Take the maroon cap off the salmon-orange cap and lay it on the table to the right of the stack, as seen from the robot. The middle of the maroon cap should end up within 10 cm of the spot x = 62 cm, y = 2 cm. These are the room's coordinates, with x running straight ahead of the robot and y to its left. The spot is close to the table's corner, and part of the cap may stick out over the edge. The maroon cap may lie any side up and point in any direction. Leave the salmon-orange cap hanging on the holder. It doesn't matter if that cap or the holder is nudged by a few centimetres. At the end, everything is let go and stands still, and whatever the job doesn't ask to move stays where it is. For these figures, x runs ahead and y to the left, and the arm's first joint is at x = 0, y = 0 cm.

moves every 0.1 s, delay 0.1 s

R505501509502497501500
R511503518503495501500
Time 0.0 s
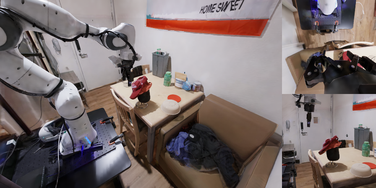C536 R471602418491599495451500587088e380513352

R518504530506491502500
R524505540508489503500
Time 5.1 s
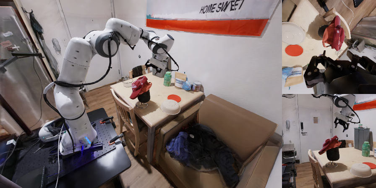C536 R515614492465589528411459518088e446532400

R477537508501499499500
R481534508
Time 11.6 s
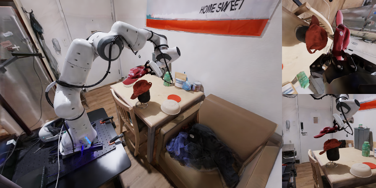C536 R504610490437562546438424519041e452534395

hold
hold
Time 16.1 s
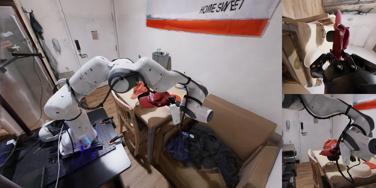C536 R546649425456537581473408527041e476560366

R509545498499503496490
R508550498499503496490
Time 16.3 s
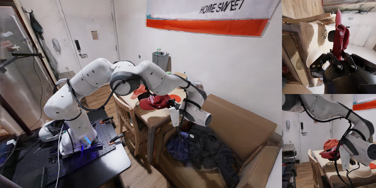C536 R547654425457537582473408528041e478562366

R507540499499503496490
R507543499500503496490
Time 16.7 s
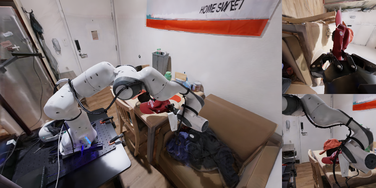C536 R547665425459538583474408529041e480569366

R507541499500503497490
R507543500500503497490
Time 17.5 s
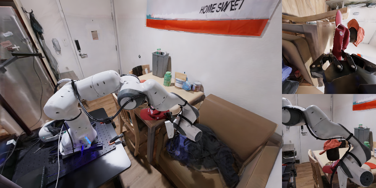C536 R547685426463538585475408530041e482581366

R499524510499501496490
R498521510498500496490
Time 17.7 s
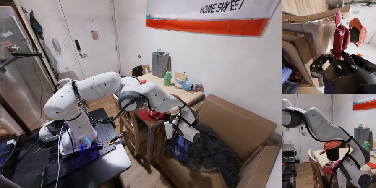C536 R546689428463537585475408529041e482583367

R498519510498500496490
R497518510498500496490
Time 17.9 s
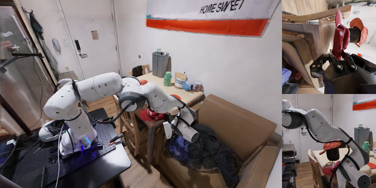C536 R546690429463537585475408529041e482584367

R497518509498500496490
R496517508498500497490
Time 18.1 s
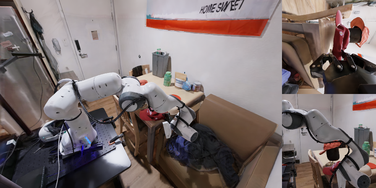C536 R545691431464537585475408529041e482585368

R496517507498500497490
R496517507498500497490
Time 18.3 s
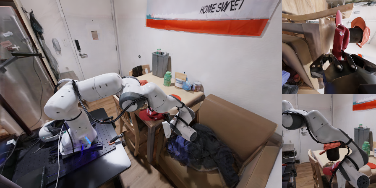C536 R544693432463537585475408529041e482585368

R496517507498500496490
R496516506498500496490
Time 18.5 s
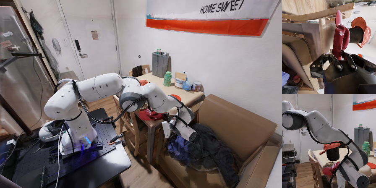C536 R544694433463537585475408530041e483586369

R497514504498500496490
R498512502498500496490
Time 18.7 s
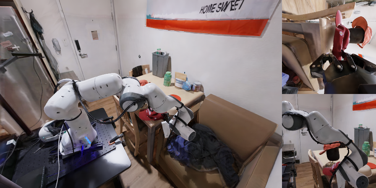C536 R544694434463537585475408530041e483586369

R499510500498500497490
R499510500498500497490
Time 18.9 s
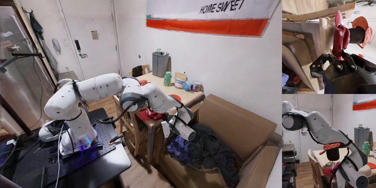C536 R544695434464538585475408530041e483586369

R498508500
R498506500
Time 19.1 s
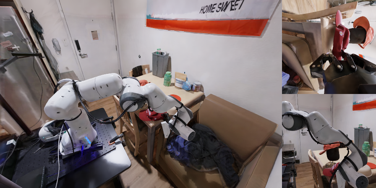C536 R544696434464539585474408530041e483586370

R498503500
R499502499
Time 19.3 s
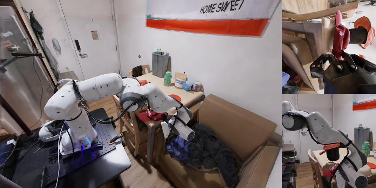C536 R544697434464539585473409531041e482586370

R499502499
R499502499
R499501499
R499501499
R499501499
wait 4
R499501499500500499529
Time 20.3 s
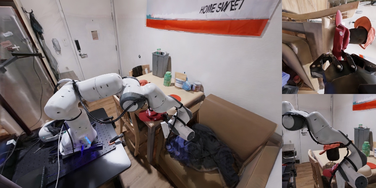C536 R544697434465539585473409531041e482586370

R499501499500500499529
R499501499500500499529
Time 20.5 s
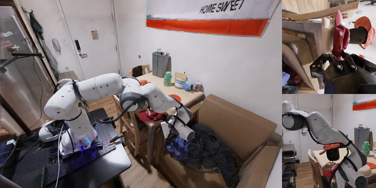C536 R543697434465539585473409531044e482586370

R499498501500500501522
R502494501501500501513
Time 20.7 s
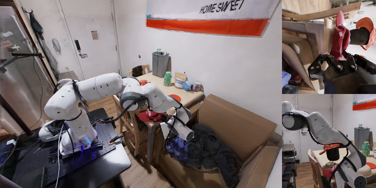C536 R543699434465541584472410532065e482586370

R503493500501500501505
R503493500
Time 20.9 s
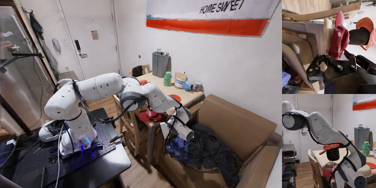C536 R543699434465541584471410532070e482586371

R502494500
R501496499
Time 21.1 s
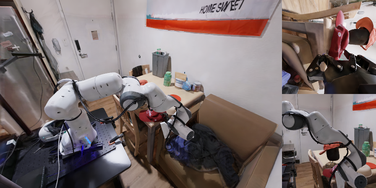C536 R543698434465541584471410532070e482586371

R500497499
R499498499
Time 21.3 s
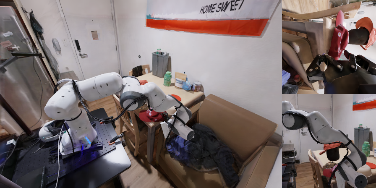C536 R543697434465541584471410532070e482585370

R499498500
hold
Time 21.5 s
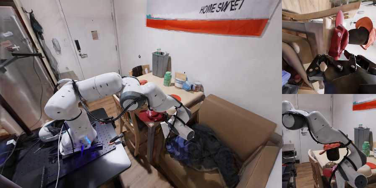C536 R543697434465541584472410532070e482585370

R503497492
R507495485
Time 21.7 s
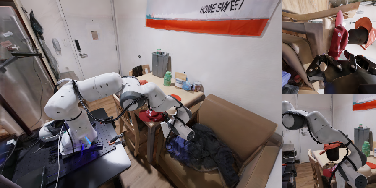C536 R543697434465540585472409531070e482585370

R511486476500500500519
R512479471500500500519
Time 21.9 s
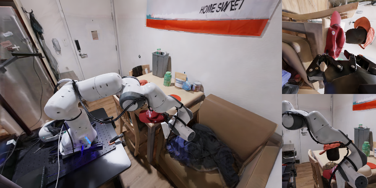C536 R544695432465539585473409531071e482585369

R511467468499499500516
R511456468499498500507
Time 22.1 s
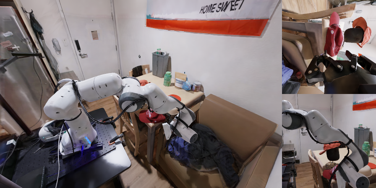C536 R547691427466538586473408530089e482584366

R509455472
R506459476498498499500
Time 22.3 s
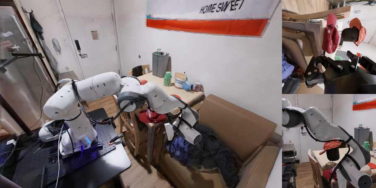C536 R549685423466537586473408529088e482581364

R501475485497498500500
R496490492497499500500
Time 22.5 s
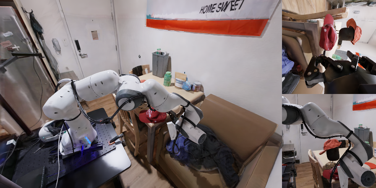C536 R552677419466538586473408529088e481577362

R492500497
R491505499
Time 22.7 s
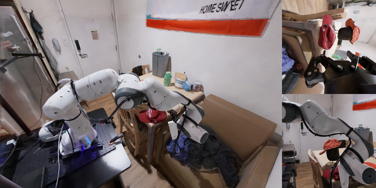C536 R552676418466538586473408530088e481576362

R493505499
R494504499
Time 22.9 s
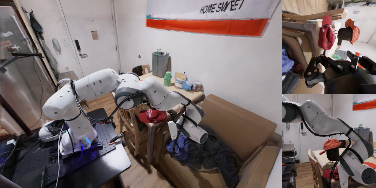C536 R551676418465538586474408530088e481576362

R496503499
R498502500
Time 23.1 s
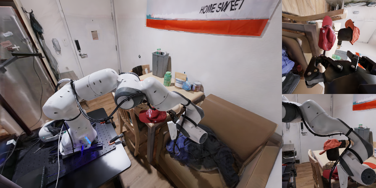C536 R550676418465538586474408530088e481576362

hold
R501503501
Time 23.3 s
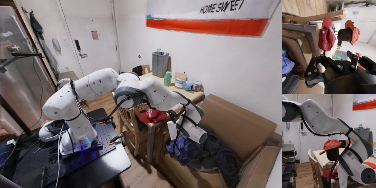C536 R550676418464538585474408530088e481575362

R502503501
R501503500
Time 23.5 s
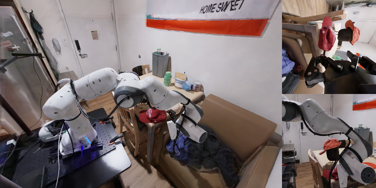C536 R550676418465539585473409531088e481574362

R501502500
hold
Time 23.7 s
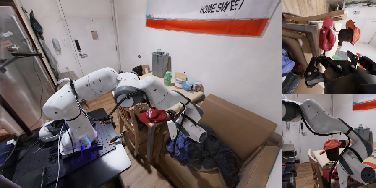C536 R550677418465540585473409531088e481574363

hold
hold
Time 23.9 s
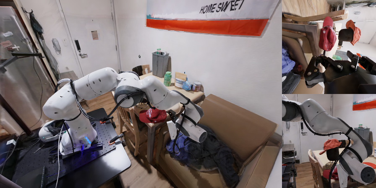C536 R550677418465540585473409531088e481574363

hold
hold
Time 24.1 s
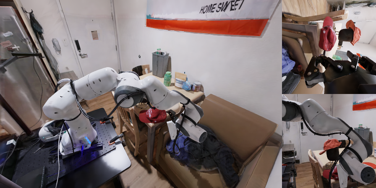C536 R550677418465540585473409531088e481574363

hold
hold
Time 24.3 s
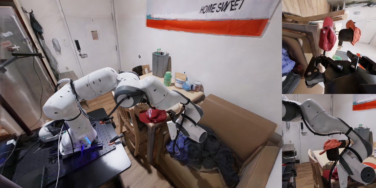C536 R550677418465540585473409531088e481574363

hold
hold
